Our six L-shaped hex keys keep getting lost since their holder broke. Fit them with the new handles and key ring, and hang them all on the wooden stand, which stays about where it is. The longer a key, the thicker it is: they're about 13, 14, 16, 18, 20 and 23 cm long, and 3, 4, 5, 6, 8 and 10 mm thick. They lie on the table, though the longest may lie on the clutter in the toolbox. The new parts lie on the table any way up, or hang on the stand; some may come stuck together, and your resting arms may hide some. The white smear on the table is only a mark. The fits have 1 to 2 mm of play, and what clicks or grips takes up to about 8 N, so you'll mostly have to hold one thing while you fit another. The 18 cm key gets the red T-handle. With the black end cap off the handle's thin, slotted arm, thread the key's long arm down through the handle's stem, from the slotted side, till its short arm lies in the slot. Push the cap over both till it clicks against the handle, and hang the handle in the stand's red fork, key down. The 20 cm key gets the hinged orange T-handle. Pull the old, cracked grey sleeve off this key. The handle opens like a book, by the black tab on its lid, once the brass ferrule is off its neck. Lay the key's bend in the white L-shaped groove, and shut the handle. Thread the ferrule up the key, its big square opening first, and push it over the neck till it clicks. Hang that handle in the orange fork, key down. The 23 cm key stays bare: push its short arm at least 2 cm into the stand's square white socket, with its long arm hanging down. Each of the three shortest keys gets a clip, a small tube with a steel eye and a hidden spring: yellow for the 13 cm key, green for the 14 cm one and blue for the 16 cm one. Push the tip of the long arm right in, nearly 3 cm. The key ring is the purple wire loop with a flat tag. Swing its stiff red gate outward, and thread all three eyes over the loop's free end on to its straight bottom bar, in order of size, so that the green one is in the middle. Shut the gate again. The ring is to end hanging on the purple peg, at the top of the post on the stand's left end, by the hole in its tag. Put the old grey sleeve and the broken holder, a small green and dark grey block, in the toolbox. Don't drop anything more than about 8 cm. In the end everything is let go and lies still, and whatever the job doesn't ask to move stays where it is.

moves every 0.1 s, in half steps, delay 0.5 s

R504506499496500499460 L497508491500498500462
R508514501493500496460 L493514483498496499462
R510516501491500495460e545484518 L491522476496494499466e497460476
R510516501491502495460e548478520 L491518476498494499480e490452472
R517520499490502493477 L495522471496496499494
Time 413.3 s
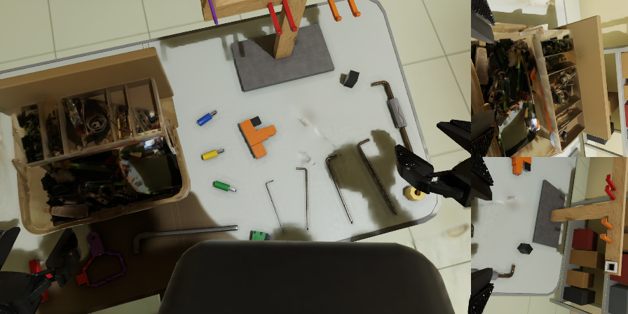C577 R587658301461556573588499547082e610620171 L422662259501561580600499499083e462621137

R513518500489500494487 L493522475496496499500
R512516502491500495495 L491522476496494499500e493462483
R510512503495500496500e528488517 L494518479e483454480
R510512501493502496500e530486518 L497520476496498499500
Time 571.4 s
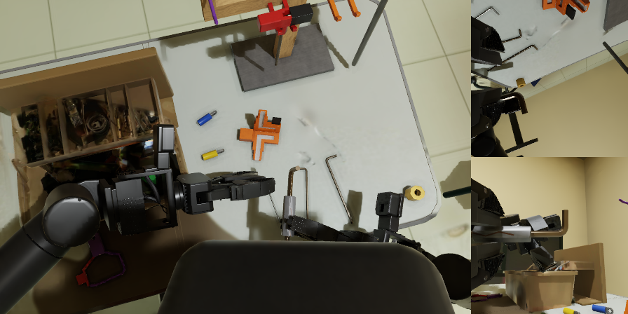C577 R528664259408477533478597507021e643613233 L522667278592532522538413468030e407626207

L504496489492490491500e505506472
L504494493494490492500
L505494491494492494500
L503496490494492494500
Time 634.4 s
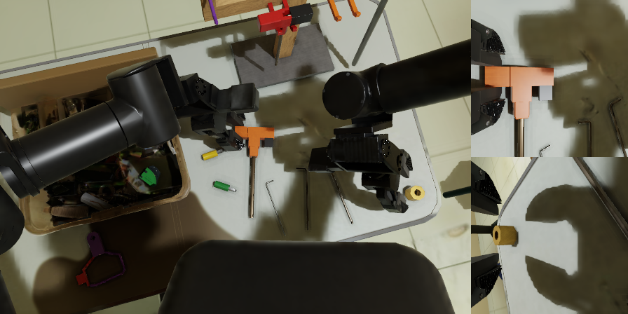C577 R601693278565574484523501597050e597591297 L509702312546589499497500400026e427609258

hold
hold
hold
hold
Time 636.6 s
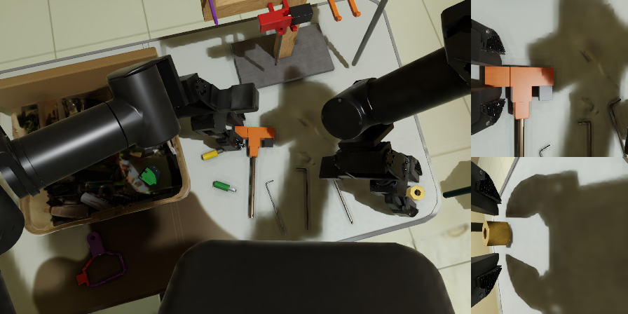C577 R609700276569570484523500597047e591591299 L509702312546589499497500400026e427609258

hold
hold
hold
hold
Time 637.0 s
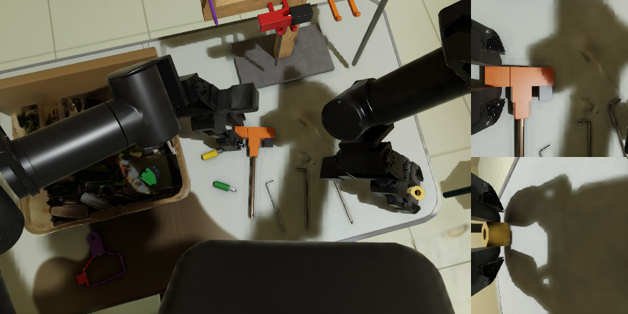C577 R609700276569570483523500597031e591590299 L509702312546589499497500400026e427609258

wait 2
R496472501499500502490 L499472502
R492446504501502504490 L497444503501498498490
R489456509499502508490 L492440518504494495490
R489480509499504510490 L487454527508492494490
R484492505499504510490e506472500 L486468525508492496490
R483494507501504511490e502470501 L486468523506494495490
R484492510501504509490 L488466525506492494490
R487492506501504509490 L486466525506492494490
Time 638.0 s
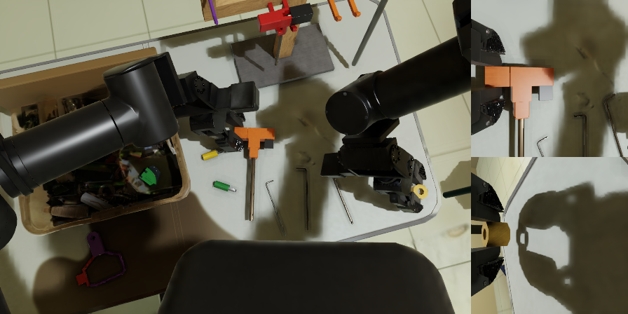C577 R608695276568572483524501597031e593585299 L509697311546589498497499400026e425607258

R485494508499504510490 L489470522506494494490
R486494506499504510490 L486470523508494494490
R485494508501504509490e505476497 L486468525508492494490
R484494505499504510490e501472498 L486468525506492494490e481504481
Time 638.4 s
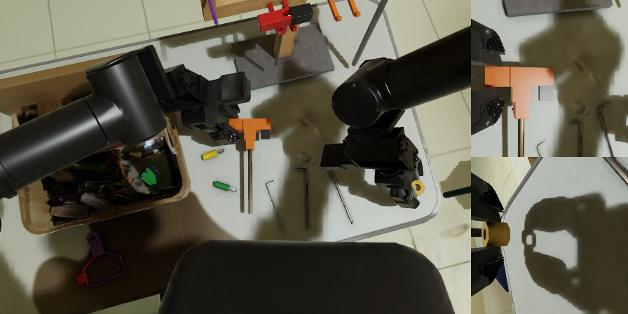C577 R605693278562576481527503596031e596580299 L506692314548587503502503400026e421605256

R487494508499504508490 L484468524507492492490e481506479
R487494506501504509490 L483470522509490492490
R485496508501504511490 L484468522508490494490
R483496507501504511490 L486468523506492494490
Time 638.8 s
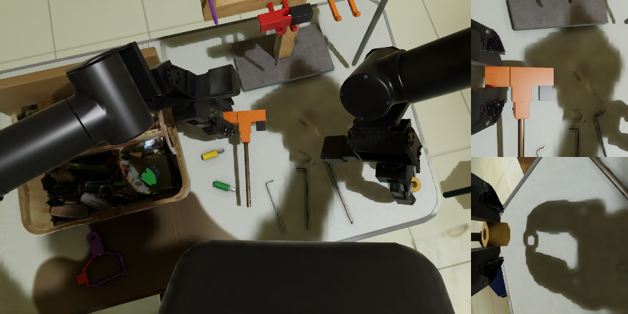C577 R602692279556581479529504595031e600578297 L503688317551586508506506400026e418604253

R488496505500502506490e501482498 L488474519506494495490
R488496505499502508490e501480498 L486474517508494494490
R487494508499504508490 L484470516509492492490
R485494508499506510490 L479468519509490492490
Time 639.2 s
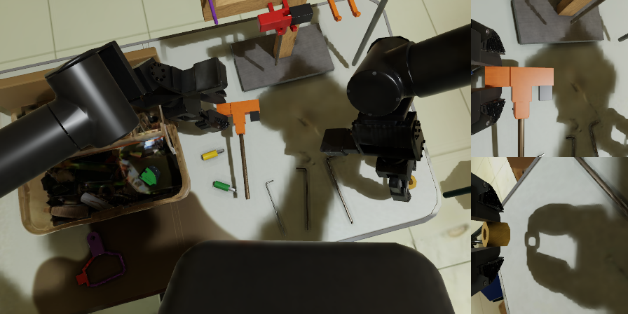C577 R600691281549584478531506595031e601574297 L500684320554583514512509401026e414605250

R482496509501504511490 L480466517509490492490
R482494509501504511490 L482466515509490492490
R481494507500506513490 L482468517509490492490
R487496506501504509490 L487474515506494495490
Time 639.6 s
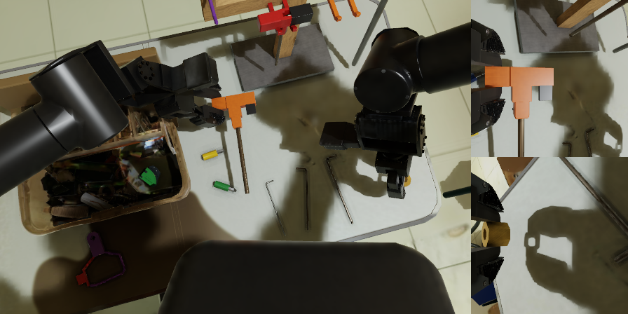C577 R597691282544587477533508594031e603571296 L497680322555581519516512402026e412604247

R486496506499504508490e508488494 L486472510506494494490
R481496508498504512490e511486491 L482468509509492492490
R482494511500504513490 L475466511509490492490
R483494507500506513490 L478468510509490492490
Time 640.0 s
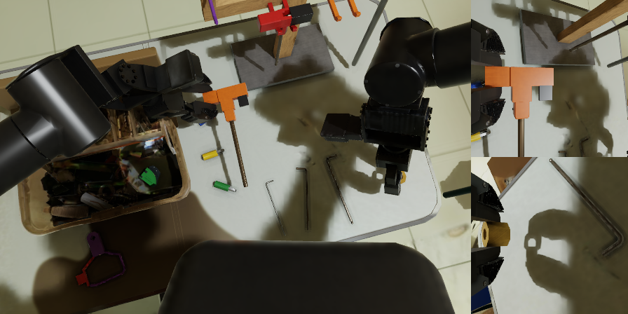C577 R594690283536590475535511593031e607570294 L493676324557578526523516404026e408604242

R481494508500506513490 L478466510511488493490
R482496509501506511490 L481470507508490494490
R481496508501504511490 L482470505509492492490
R478494510500504513490 L480468504509490490490e484504465
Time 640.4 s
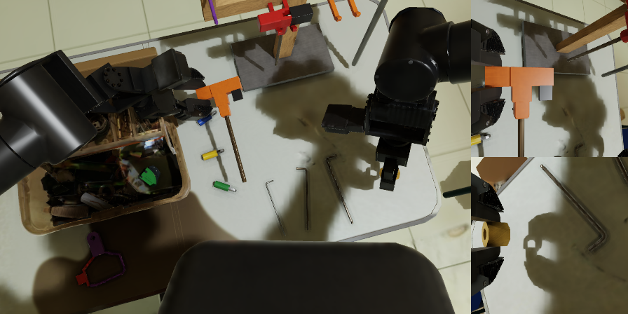C577 R590690285528592474537514592031e610568292 L490673324559574532528518406026e405603238

R478494510502506513490 L476470503509488492490
R478494510502506513490 L478468503511490493490
R479494508500506515490 L478466503511490493490
R483494507499504510490 L482474503508492494490
